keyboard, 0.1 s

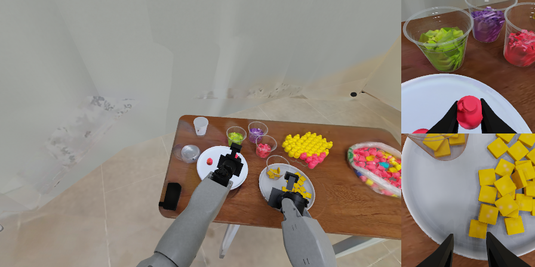R 316 758 318, 19 87 46, 92 1 -39, 33. L 164 760 517, 42 45 79, 88 0 -47, 22. Base. Camera 819, 0 75 66, 100 0 0

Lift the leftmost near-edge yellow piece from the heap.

R> f1 L> a1 w1 x4
